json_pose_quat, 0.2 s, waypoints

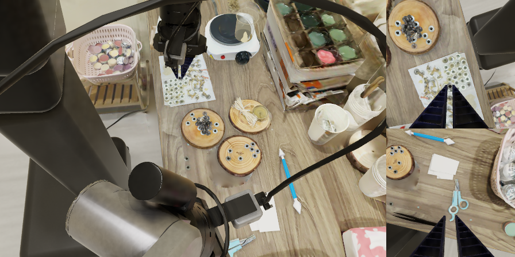R 256 -340 106, 41 11 -90, 26 -97 0, 18. L 241 63 54, -8 -32 -95, -96 27 -1, 11. Camera 201 -418 682, 7 46 -88, 99 -15 0
{"right": {"position": [0.256, -0.340, 0.106], "rotation": [0.031, -0.968, -0.126, -0.217], "gripper": 0.018}, "left": {"position": [0.241, 0.063, 0.054], "rotation": [0.130, 0.594, -0.787, 0.103], "gripper": 0.011}}

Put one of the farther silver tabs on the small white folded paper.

{"right": {"gripper": 0.020}, "left": {"position": [0.241, 0.106, 0.052], "rotation": [0.127, 0.615, -0.771, 0.106], "gripper": 0.005}}
